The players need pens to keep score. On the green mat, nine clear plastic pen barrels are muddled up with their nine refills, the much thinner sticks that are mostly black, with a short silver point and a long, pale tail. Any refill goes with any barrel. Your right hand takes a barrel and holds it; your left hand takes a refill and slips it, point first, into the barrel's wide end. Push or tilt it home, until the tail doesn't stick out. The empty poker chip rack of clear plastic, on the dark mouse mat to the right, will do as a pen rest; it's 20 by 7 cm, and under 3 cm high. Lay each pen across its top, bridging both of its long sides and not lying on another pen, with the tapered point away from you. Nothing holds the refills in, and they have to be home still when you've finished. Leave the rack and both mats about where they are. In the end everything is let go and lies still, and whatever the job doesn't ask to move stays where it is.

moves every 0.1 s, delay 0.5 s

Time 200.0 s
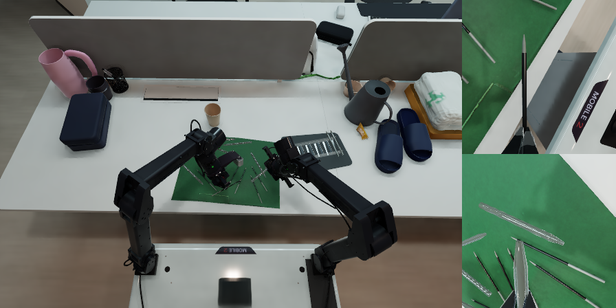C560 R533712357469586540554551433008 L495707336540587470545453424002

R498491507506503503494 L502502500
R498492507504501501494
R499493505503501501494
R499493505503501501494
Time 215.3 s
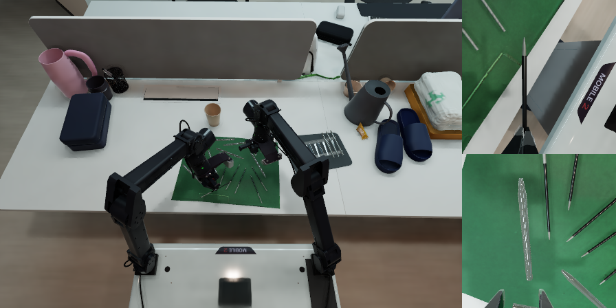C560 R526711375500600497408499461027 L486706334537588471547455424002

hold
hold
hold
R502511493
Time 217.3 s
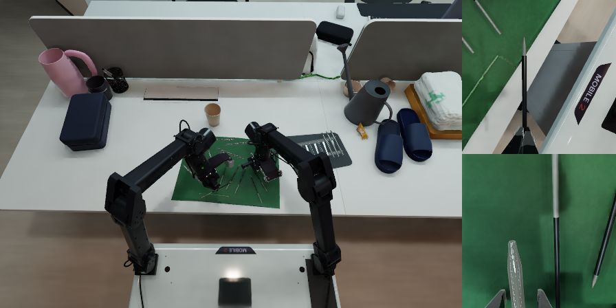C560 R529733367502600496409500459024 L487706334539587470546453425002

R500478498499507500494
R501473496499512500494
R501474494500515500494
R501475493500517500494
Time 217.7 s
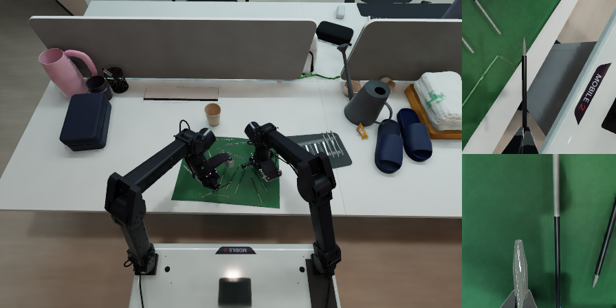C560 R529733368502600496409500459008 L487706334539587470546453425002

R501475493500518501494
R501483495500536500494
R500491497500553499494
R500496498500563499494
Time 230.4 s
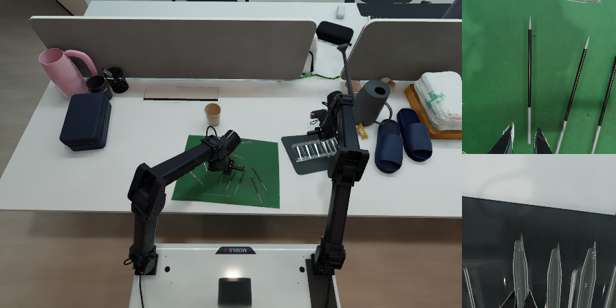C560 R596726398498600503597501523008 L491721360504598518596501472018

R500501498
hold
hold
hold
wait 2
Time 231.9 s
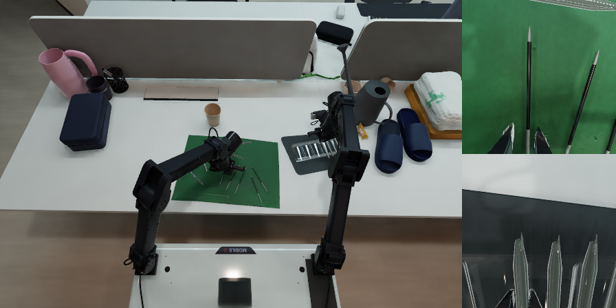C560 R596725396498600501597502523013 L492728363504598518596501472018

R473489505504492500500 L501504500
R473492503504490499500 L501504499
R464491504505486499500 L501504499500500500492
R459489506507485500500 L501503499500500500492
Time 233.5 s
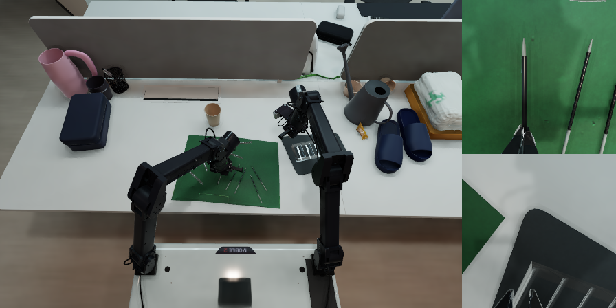C560 R559713396497599512578495562015 L491723360508598518595499468002

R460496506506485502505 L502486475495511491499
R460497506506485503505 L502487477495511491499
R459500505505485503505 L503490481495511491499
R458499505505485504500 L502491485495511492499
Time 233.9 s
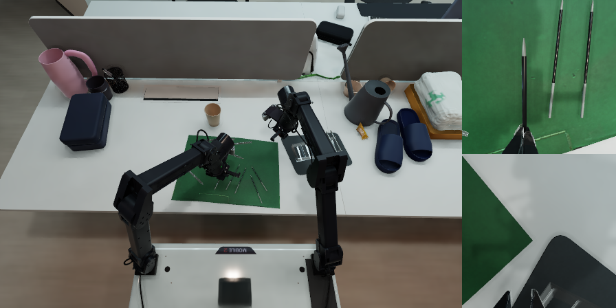C560 R549712396495599516569492572017 L490716351517598513591490459002

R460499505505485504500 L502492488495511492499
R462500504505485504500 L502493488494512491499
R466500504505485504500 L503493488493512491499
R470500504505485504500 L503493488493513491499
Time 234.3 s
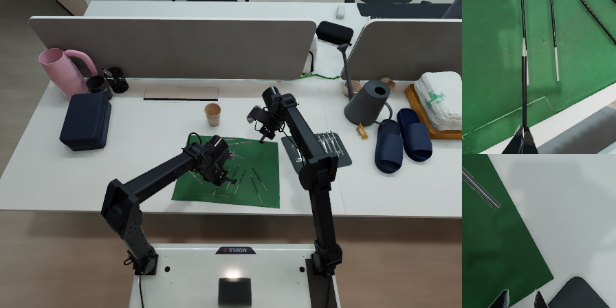C560 R535712397490597520555488583021 L490712343527596505584479450002

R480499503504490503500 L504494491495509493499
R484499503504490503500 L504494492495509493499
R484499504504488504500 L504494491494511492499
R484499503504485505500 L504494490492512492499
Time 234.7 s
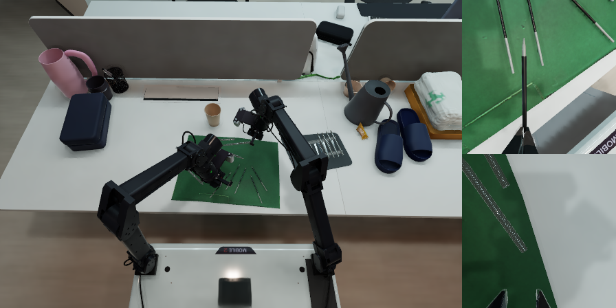C560 R521713398484596522539486591023 L490710340535594496575469442002

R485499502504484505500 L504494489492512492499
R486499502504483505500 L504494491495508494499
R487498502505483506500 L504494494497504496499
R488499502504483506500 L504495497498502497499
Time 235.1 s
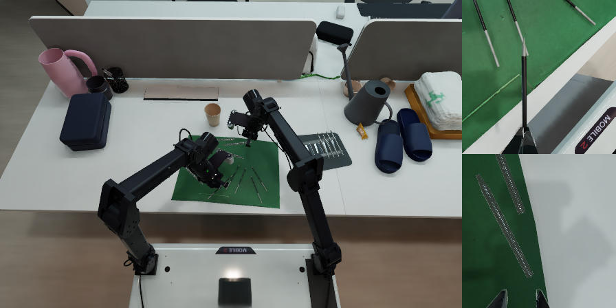C560 R515713399479595523527483595023 L490709338541590486566461436002

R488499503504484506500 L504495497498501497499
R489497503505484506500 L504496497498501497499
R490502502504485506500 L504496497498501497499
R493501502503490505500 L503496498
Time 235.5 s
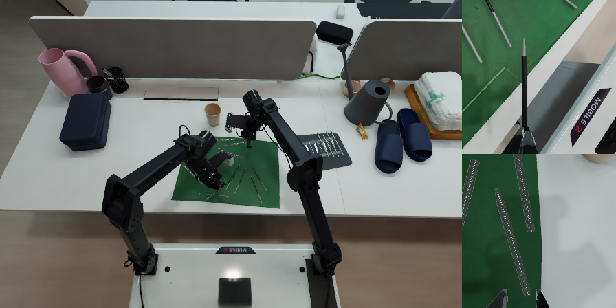C560 R511714399470593521510481598023 L489709335543587476557453433002

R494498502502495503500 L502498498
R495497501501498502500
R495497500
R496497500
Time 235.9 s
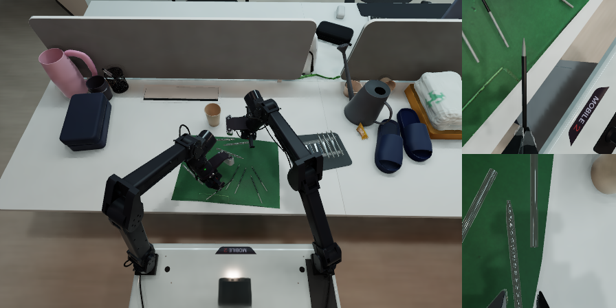C560 R509715399462591518493478597023 L490708335544586475556452433002

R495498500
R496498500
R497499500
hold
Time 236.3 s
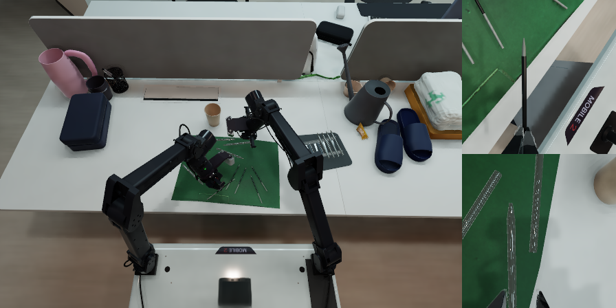C560 R508716399460590517488476596023 L490707335545585474555450433002

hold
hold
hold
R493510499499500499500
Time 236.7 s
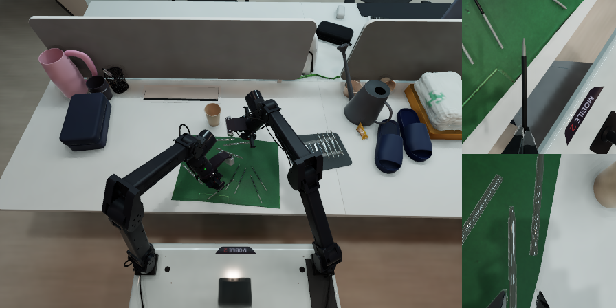C560 R508715399459589517487476596023 L490707335545585474555450433002

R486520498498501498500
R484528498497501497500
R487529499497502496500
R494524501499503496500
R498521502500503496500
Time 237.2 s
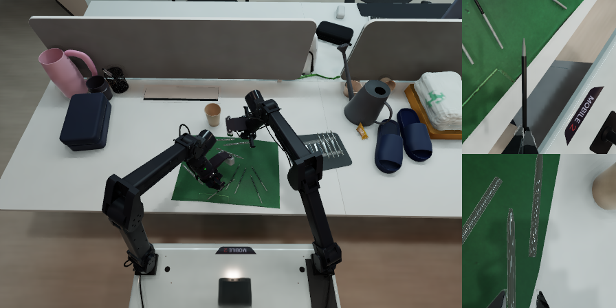C560 R507716399458589517487476596023 L490707335545585474555450433002

R499516502499503497500
R500515502498502497500
R502512500499502497500
R503509499
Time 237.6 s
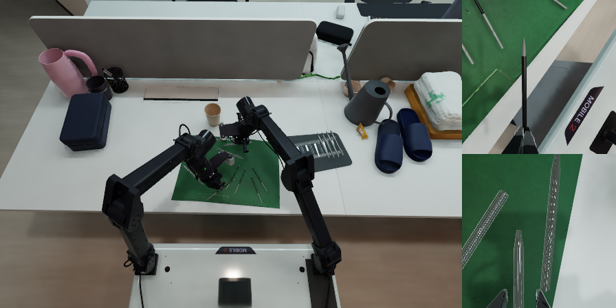C560 R501726398460591513486480597023 L490707335545585474555450433002

R503507500
R503507500
R503506499499501498490
R503506500499501498490
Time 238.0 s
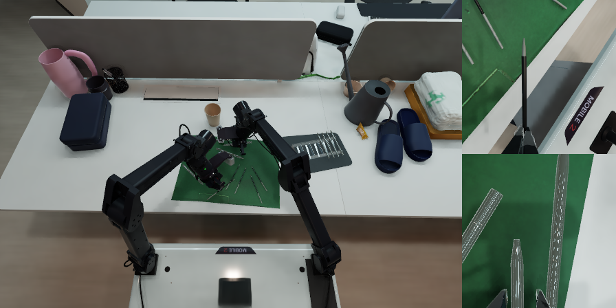C560 R500731398463592513487481597023 L490707335545585474555450433002

R503505500499501498481
R504504499499501498486
R507491495499501498493
R509478492499502498493
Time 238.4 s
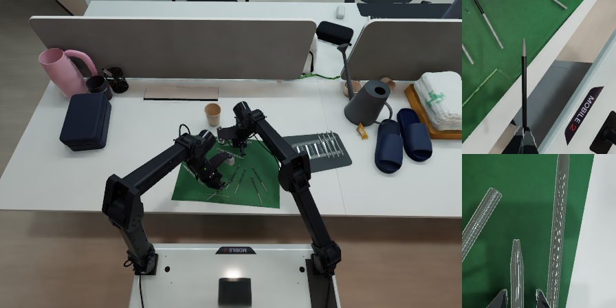C560 R500732398462592513487481597021 L490707335545585474555450433002

R514471485496506498493
R515466483495510499493
R516472483493512499493
R517479483492513499493
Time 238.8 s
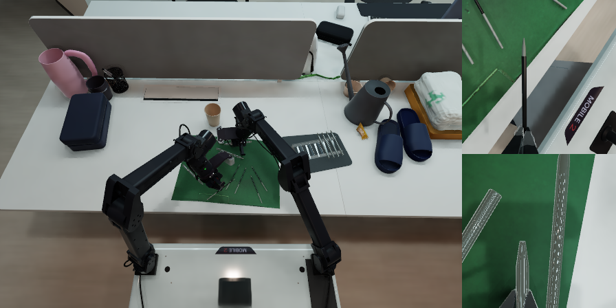C560 R499732398462592513487481597009 L490707335545585474555450433002

R512488488486530502493
R507492495482548505493
R503495499479559507493
R503495500478563507493
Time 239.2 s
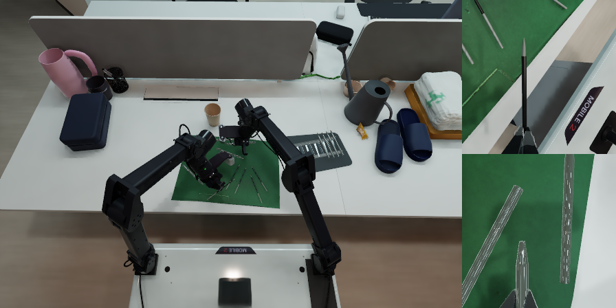C560 R503723393465593511494486599008 L490707335545585474555450433002

R502494501478564507493
R502494501478564507493
R509490492485548508493
R516486483492534509493
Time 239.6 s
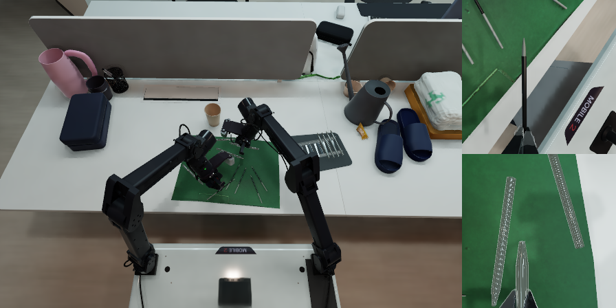C560 R506721390466594508525501597008 L490707335545585474555450433002

R517479482499525511493
R515476485503522512493
R514481483503521511493
R515483482503521510493
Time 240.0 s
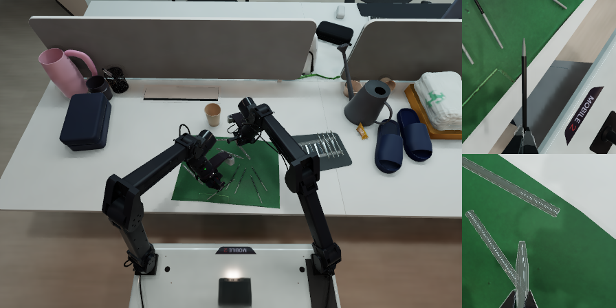C560 R506720390466594508583525549008 L490707335545585474555450433002

R514484485504521510493
R514485487504521510493
R513488489505521510493
R513489491505522509493
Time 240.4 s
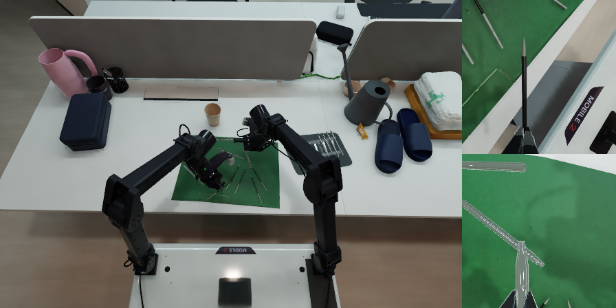C560 R513716380461591515592538511008 L490707335545585474555450433002

R510490495506522509493
R508490497506522509493
R506492499507521509493 L504499502
R505492500507521508493 L508499503
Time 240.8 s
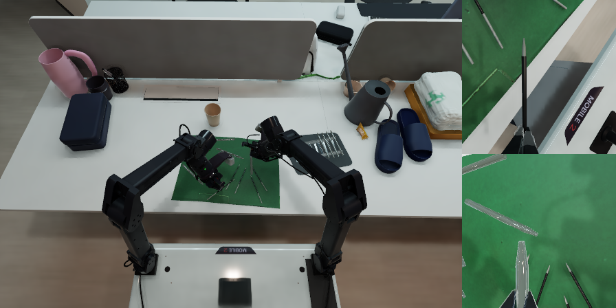C560 R519712371456586527587548490008 L490707335545585474555450433002

R505492501508522508493 L509499504501499500499
R505492501508522508493 L508499504
R506492502509522508493 L507499506
R506492502509522507493 L506500506
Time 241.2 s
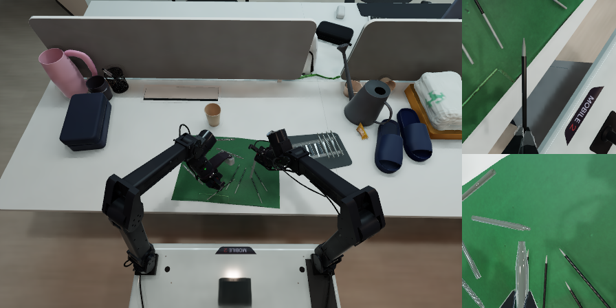C560 R522711367456580542577557471008 L490707335545585474555450433002

R506492502510522507493 L506500506
R506492501510521506493 L506499506501500501499
R507492502509519505493 L506499506
R507492503508516504493 L505500505
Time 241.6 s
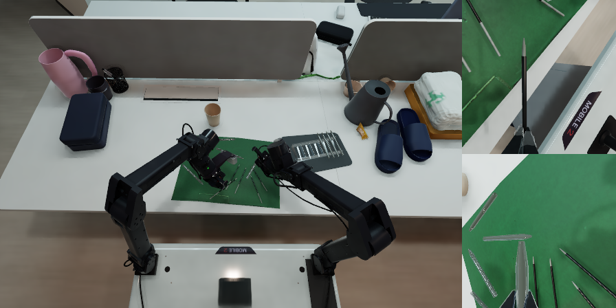C560 R524710365462572558563566458008 L493707336546585474556450434002

R506493503506511503493 L502501504
R504494503504506502493 L500501502
R503494504503503501493
R503494503502502500493
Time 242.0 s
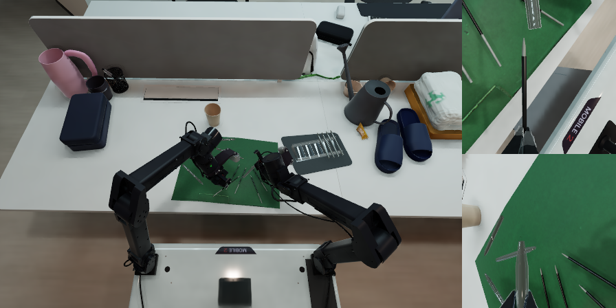C560 R525710364473564571548574452008 L496707338546585475556450434002

R503495503
R503495503
R503496502
R502497502
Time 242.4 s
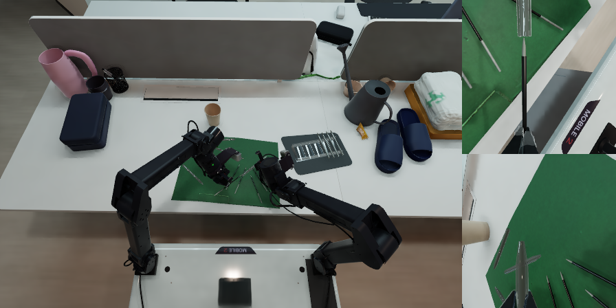C560 R526709364478560577541577451008 L497707339546585475556450434002

R501498501
hold
hold
hold
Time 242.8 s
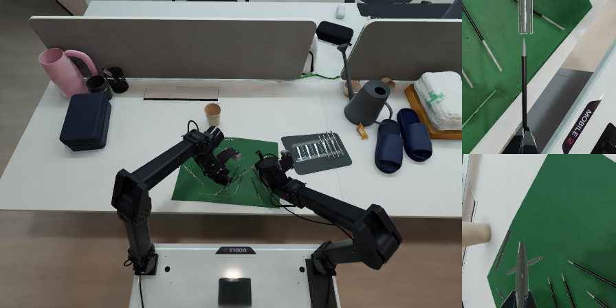C560 R526708364479560577540577451008 L496707339545586475556451433002

L502500500
L504500501
L505500502
L505500503
L504500503
L502500502
L502500502
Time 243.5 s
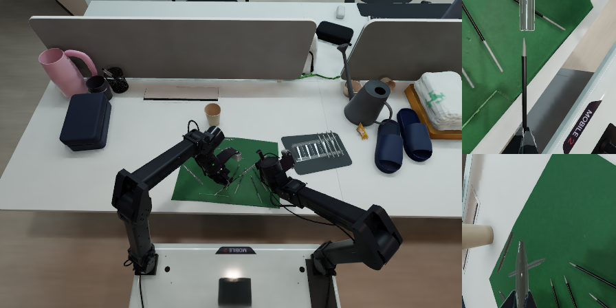C560 R526708364479559578540578451008 L497707339545586475556451433002

L502500502
L504500503
L505500504
L503500502
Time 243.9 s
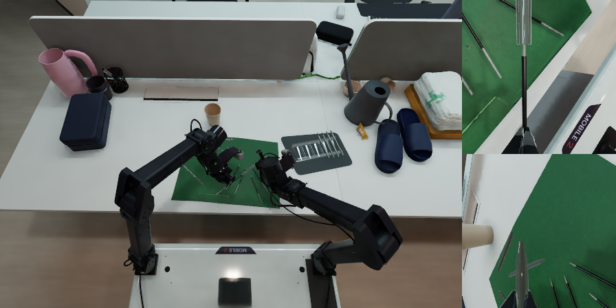C560 R526708364479559578540578451008 L499707340545586475556451433002

hold
hold
hold
L506500505
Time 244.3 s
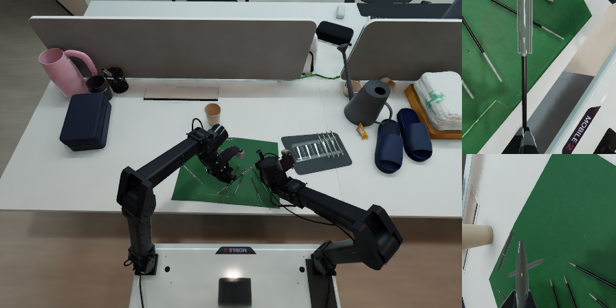C560 R526708364479559578540578451008 L500707341545586475556451433002

L512500510
L517500513
L517500514
L514500511
L509501507
